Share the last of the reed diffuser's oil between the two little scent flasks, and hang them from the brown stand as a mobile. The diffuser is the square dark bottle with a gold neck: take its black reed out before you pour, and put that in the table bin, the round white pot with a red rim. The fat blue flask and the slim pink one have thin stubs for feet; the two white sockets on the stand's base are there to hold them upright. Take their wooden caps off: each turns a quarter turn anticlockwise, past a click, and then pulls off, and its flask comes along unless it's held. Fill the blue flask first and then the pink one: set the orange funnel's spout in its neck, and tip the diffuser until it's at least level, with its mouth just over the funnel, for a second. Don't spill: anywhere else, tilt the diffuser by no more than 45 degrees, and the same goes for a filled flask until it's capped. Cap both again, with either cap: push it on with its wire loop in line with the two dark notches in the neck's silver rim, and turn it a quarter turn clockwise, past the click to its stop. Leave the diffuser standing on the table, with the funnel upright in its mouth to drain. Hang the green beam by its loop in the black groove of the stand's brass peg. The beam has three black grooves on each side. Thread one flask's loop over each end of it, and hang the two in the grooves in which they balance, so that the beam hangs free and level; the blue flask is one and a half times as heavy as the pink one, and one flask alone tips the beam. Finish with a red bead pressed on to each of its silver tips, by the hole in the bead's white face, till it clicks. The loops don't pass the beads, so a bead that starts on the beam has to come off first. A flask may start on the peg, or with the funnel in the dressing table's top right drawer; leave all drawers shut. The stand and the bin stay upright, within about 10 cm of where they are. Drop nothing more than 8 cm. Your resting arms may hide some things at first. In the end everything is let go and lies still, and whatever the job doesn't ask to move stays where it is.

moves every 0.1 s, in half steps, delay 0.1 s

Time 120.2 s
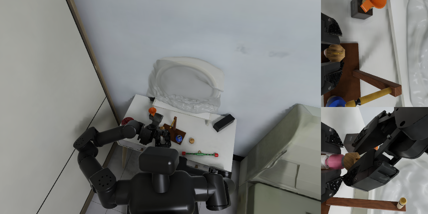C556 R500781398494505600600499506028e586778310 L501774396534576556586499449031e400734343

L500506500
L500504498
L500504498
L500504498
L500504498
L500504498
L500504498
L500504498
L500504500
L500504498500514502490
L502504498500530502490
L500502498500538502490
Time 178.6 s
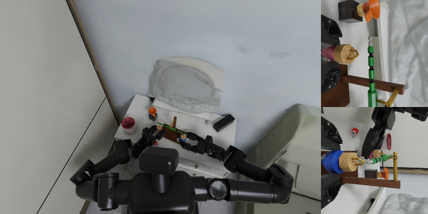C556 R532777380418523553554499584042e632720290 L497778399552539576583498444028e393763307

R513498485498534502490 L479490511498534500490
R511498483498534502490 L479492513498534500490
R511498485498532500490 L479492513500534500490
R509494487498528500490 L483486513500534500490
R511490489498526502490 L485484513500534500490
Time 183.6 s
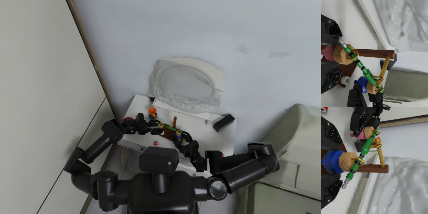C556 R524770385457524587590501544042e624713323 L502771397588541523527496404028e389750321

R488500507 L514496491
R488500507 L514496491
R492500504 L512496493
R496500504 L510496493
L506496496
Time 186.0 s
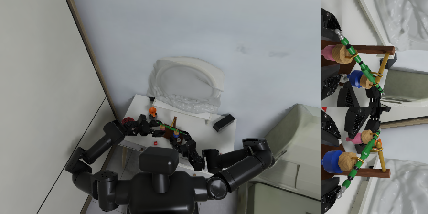C556 R521772386456524587589500545059e622713328 L504771395588541523527496404044e389751321

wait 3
R513492473 L476490495
R525486448 L451478489
R520492461 L459482492
R532500472498494498483 L469500482500502504500
R553502473498484496483 L466516466499504510500
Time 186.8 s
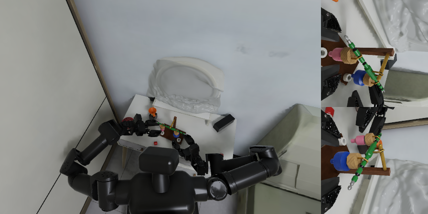C556 R525770380456524587589500545059e626714319 L498768394588541524528496404044e385748318

R555502477496490500487e500570214 L464516470499502510500
R579502484498488494494e469512279 L470524466499504514500
R589512485497484490500 L471538456497506518500
R583510487499480490500 L467544452497508520500
R556510495500490492500 L480528469499504512500
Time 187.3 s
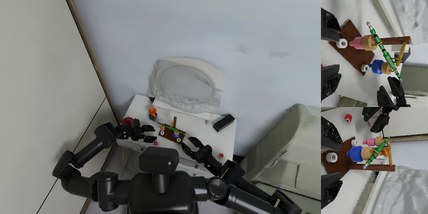C556 R539772373441527576579498562043e626721263 L490775384583552520524498403044e380742312

R554508495500490494500 L480528469499504514500
R559508485498480494500 L474538459499506518500
R584514489498482492500 L467544452497506520500
R554508497500490494500 L480528469499504512500
R554510495498490494500 L493512486
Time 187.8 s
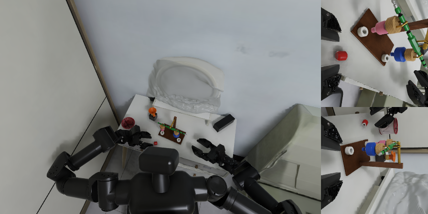C556 R553774370432531566569496572042e623716255 L484783376576563516520501402044e376737309

R559508485498480494500
R581512487498480492500
R554508497500490494500
R552508497500490494500
R559508485498480494500
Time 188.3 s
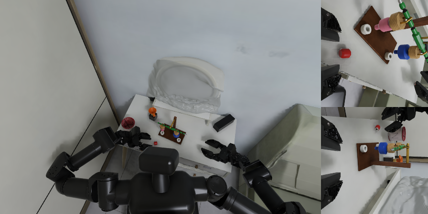C556 R566776366425536555557494582042e623715255 L483784375575564515519501402044e376737308

R579512487498480492500
R552506497500488496500
R550506497500488496500
R559506489498480494500
R578510490498480492500
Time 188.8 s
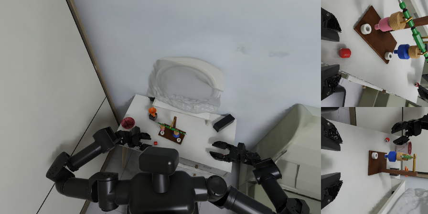C556 R579779362418540540542495591042e626715260 L483784375575564515519501402044e376737308

R550504497500490494500
R546506495500488492500
R547508487497480490500
R554508493497482488500
R532504498498492494500
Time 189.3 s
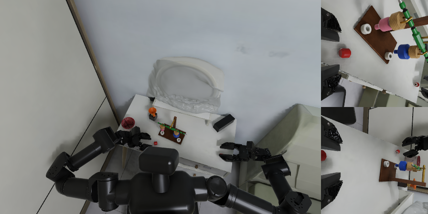C556 R592781358415547526527495596042e628716267 L483784375575564515519501402044e376737308

R524504497497490490500
R524506491495486486500
R524504495495486486500
R518504497495490490500
R514504497497492490500
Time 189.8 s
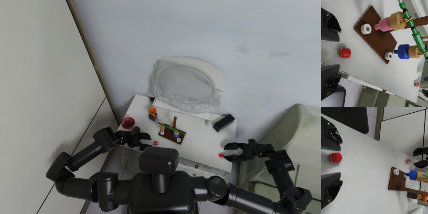C556 R598782356418555515516497599042e630716271 L483784375575564515519501402044e376737308

R514504495497492490500
R512504495495492490500
R512504495495492490500
R512502495498490492500
R512502497498492492500
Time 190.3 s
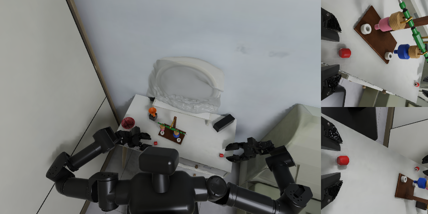C556 R601784354422562507508499600042e630715274 L483784375575564515519501402044e376737308

R508502500
hold
hold
hold
R488510501 L512510503
R478518501500502500500 L522518505500496500500
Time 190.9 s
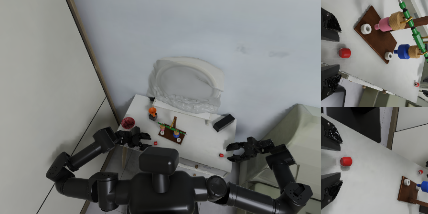C556 R602784354424565504505500600042e631715275 L484784375575564515519501402044e376737308

R472520500 L524520503
R480516497 L516516501
R484512499 L514514503
R486512499 L510512505
R486510499 L508510506
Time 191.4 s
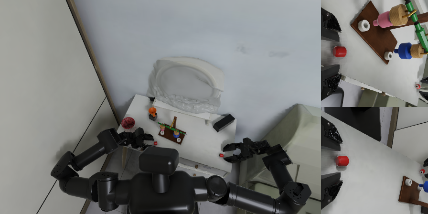C556 R598788355424565505506499600042e631715275 L488787375575564516520501402044e379741310

R486510499 L508510506
R486510499 L508510506
R488510499 L508510506
R492508498 L504506506
R494504498500500500460 L502504506498498500460
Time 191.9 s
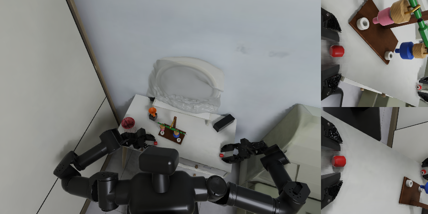C556 R595790355424565505506499600042e631715275 L491790375575564516520500402044e380744312

R496502498500500500460 L498502506500498500460
R498500500500500502467 L498500504500498500463
R500500500500502502480 L498502502500498502480
R500502500498502500480 L498502502500498502480
R498500500500500500480 L496502502500500500479
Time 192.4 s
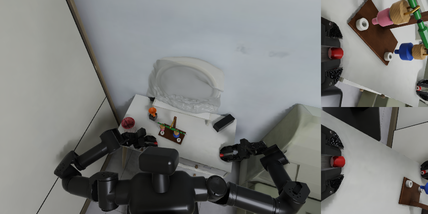C556 R594790355424564505506500600022e631715275 L491790376575564516521500402021e381744312

L496502502
L498502502
L498502502
L498502502
L498502502
L498502502
L498502502
L498502502
hold
R496470502498502500490 L498474504
R492440502 L498444504
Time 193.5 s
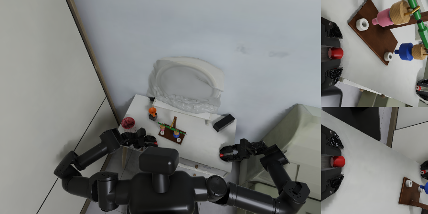C556 R594790354424564505507500600022e631715275 L491790376575564516521500402021e381744313

R467438516492506502490 L495430520502510500490
R445456523486510505490 L490436535502520500490
R433464524484510505490 L483446549502520502490
R457476514490506503490 L492464533504512500490
R457476514490506503490 L494464532504512500490
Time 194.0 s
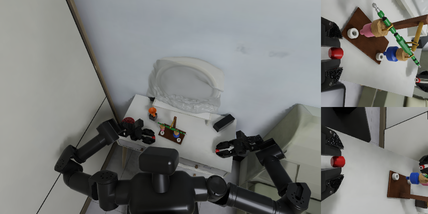C556 R584779358422563504514510598022e630713273 L488777381576565507510499400021e382740320

R447474521486510503490 L490460533500520500490
R433468524484510505490 L487448547502522500490
R455476515490506503490 L492464533502514500490
R455476517490506503490 L498470528502514500490
R445470523486510505490 L499470526502520500490
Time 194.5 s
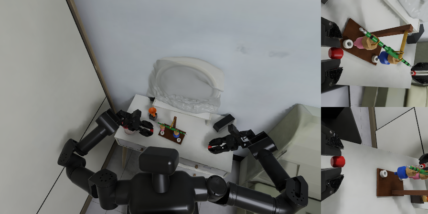C556 R572774362421561504522523595022e631712278 L485769389576565495495499400021e386736327

R433466524484510505490 L498464536502522500490
R457476516490506501490 L499474526502516500490
R457476516490506501490 L505480524502516498490
R445470523486510505490 L507482520500520498490
R437466524486510505490 L509482524502520500490
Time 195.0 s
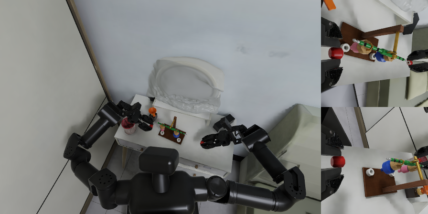C556 R559768367419558503529536589022e632712286 L485763394574565483478499402021e392734336

R459476516490506503490 L509484518502514500490
R467480514492506500490 L507486516502514500490
R467482514492506502490 L507488514500514500490
R471480514494504502490 L507488512500510500490
R479486513494506500490 L507490510502508500490
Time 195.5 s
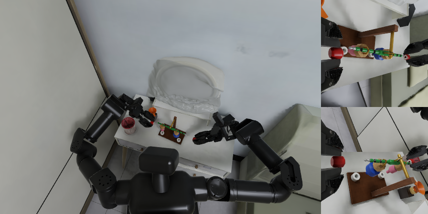C556 R548763370418556503533545583022e632711295 L486761398571565473466499406021e398733343

R483486511496504500490 L504492508502508500490
R484488509496502502490 L504492506502508500490
R486490509 L504492506
R488492509498504500490 L504492506500504498490e502480508
R490490507 L504494504500506498490e503478510
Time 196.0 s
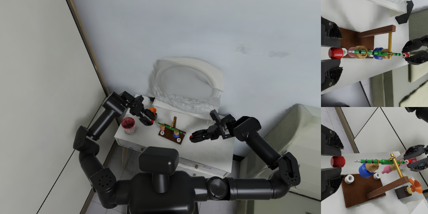C556 R544761372417556503535548580022e632710299 L486760400570565470460500408021e401731345

R490490507498502500490 L502494504
R490490507 L502494504500504500490
R494494504 L504494500
R498496504 L504496500
R500496502 L502496500
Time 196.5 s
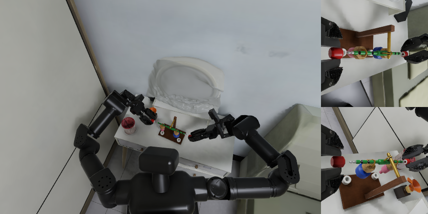C556 R542760373417556503537550579022e631710301 L487759401569565467458499409021e403729347

R500496502 L502496500
R500496502 L502496500
R500496502 L504496498
R500496502 L504496498
R500496502 L502496500
L502496500
L502496498
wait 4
R496500502 L506496498
R490500507500502500490 L510496497
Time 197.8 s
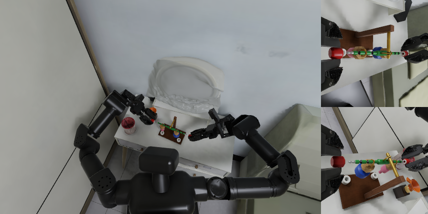C556 R542759373417556503537549579022e631710302 L487759401569565467458499409021e403729347

R492500506 L510498497
R492500506 L512498497
R490500507 L514498495e496486502
R490500505 L512498495e496484500
R496502504
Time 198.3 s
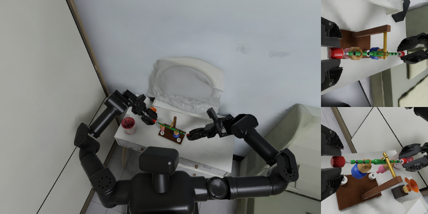C556 R539759375417556504537550578022e631709304 L489758400569564467458499409021e403728347

hold
hold
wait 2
R496502502 L506502498
R492502504498500498490 L510502495
R490500503 L510502493
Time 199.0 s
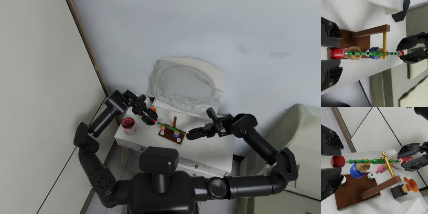C556 R539759375417556504537549578022e631709305 L490758400569565468457500409021e403727347

R490500505 L510502493
R490500507 L512502493
R490498505 L512502493
R494498502 L508502496
L504502498e498492500
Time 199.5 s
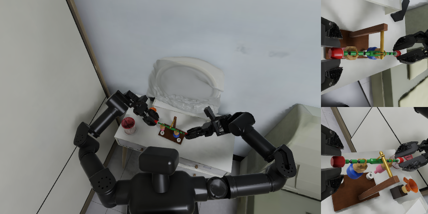C556 R536759376418557504538550578022e630709307 L492758399569565468458500409021e403727348

Le498490500
hold
hold
hold
hold
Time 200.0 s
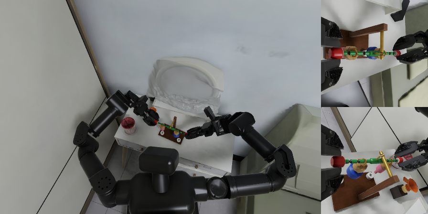C556 R536759377418557504538550578022e630709308 L492758398569565468458500409021e402725348

R500500498
L500500500
R500500500500500500518 L500500500500498500518
R500500500500500500518 L500500500500498500518
R500500498500500500516 L500500498500500500516
R502500498500500500507 L496500500500500502508
L496500500
L498500502
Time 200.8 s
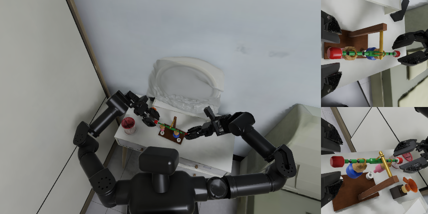C556 R536759377418557504538550578038e630709307 L493759398569565468458500409038e402725348

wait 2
L496500502
L496500502
R520486499 L478484509
R542472498 L461466518
R554460499 L453454527
R552454497 L455450527
R550450491 L455448525
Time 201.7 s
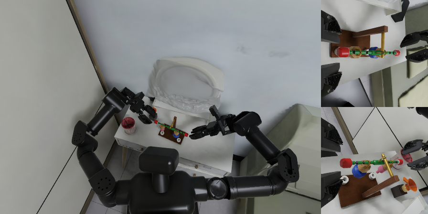C556 R544754375418557503537550578038e631709303 L486753401568565467457499410038e402722348

R547446485 L453444525
R528466492 L471464518e496470500
R510486501 L490486509e496482500
hold
hold
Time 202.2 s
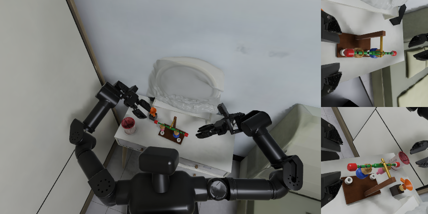C556 R551746373418557503537550578038e632708299 L479744405568565468458499409038e401717348

hold
hold
hold
hold
hold
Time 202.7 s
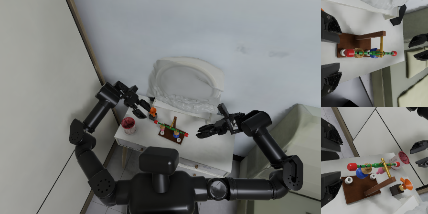C556 R551746373418557504538550578038e632708299 L479744405569565468458500409038e401717348

hold
hold
hold
hold
hold
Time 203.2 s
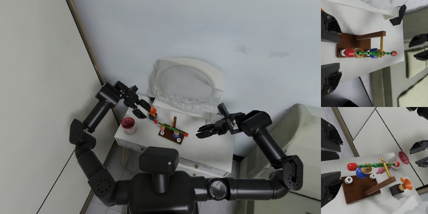C556 R551746373418557504538550578038e632708299 L479745405569565468458500409038e401717348

hold
hold
hold
hold
hold
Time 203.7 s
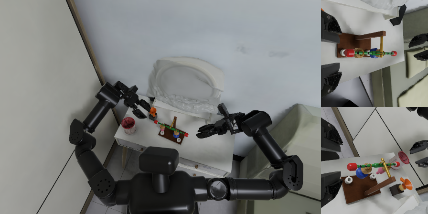C556 R551746373418557504538550578038e632708299 L479745405569565468458500409038e401717348

done
